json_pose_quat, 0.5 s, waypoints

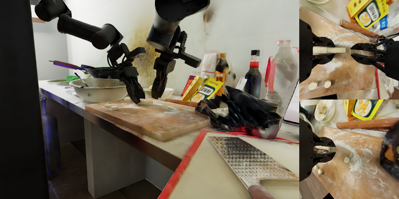R 323 49 70, -3 33 -94, -91 -41 -12, 21. L 299 142 38, 15 -48 -86, -95 -30 1, 23. Camera -216 -619 208, 59 79 -18, 80 -60 0
{"right": {"position": [0.323, 0.049, 0.070], "rotation": [0.135, -0.833, 0.527, 0.103], "gripper": 0.021}, "left": {"position": [0.299, 0.142, 0.038], "rotation": [0.155, 0.780, -0.569, 0.209], "gripper": 0.023}}

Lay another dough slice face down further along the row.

{"right": {"position": [0.249, 0.052, 0.078], "rotation": [0.145, -0.937, 0.273, -0.164], "gripper": 0.020}, "left": {"gripper": 0.021}}
